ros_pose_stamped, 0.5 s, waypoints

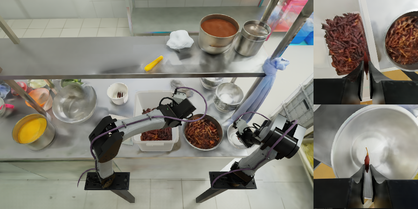R 228 -426 67, 49 21 -85, 62 -76 17, 9. L 276 -25 254, 65 -11 -75, -22 -97 -5, 9. Camera -171 48 1087, 54 1 -84, 0 -100 -2
right_pose: {position: {x: 0.2278, y: -0.4259, z: 0.0671}, orientation: {x: -0.898, y: -0.344, z: -0.275, w: 0.012}}
right_gripper: {position: 0.0086}
left_pose: {position: {x: 0.2759, y: -0.0254, z: 0.2539}, orientation: {x: 0.928, y: -0.113, z: 0.355, w: 0.018}}
left_gripper: {position: 0.0089}

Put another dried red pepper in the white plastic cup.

right_pose: {position: {x: 0.2407, y: -0.4221, z: 0.0442}, orientation: {x: -0.893, y: -0.343, z: -0.291, w: 0.003}}
right_gripper: {position: 0.0152}
left_pose: {position: {x: 0.2886, y: 0.0560, z: 0.2617}, orientation: {x: 0.916, y: -0.097, z: 0.387, w: 0.034}}
left_gripper: {position: 0.0058}
